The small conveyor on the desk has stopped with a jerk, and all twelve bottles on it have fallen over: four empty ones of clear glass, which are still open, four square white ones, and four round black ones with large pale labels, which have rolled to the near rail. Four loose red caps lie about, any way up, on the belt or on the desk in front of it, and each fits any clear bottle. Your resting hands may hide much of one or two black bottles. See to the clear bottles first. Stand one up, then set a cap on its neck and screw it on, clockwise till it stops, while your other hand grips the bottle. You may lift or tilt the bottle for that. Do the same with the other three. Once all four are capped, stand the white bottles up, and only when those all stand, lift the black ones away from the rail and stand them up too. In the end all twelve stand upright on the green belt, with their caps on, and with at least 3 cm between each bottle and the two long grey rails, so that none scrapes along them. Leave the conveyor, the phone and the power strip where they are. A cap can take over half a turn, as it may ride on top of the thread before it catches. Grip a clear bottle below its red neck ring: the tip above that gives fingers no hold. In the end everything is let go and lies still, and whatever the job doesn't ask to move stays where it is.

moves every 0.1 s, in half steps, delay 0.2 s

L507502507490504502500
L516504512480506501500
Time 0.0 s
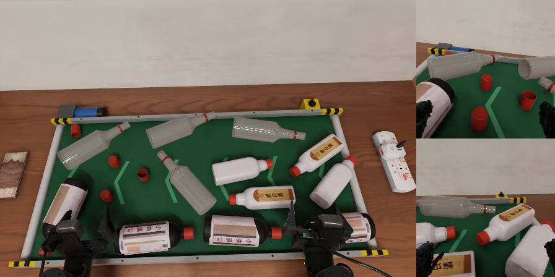C562 R558665294511510599599490490096 L421669292495511599600492506096

L524498522470510505492
L529474530471512507492
L529468540469512509492
L530472546469512511500
L531476552469512511494
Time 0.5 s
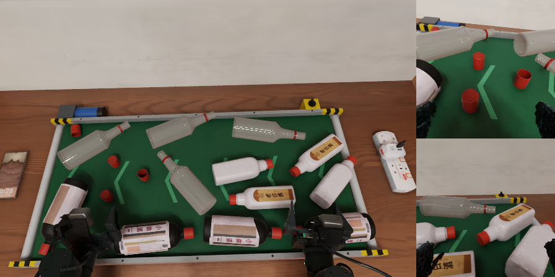C562 R558665294511510599599490490096 L426675295502533594600493501088

L532476556469512511500
L533476563469514509494
L536478567469514509495
L542480570471516509495
L544482570473516509500
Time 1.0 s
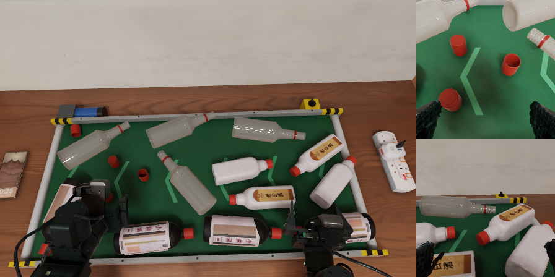C562 R558665294511510599599490490096 L433677305508561578600496493079

L534476555487512504500
L529476552490510504500
L526480544488510504500
L528482548488510504500
L526482544492510503500
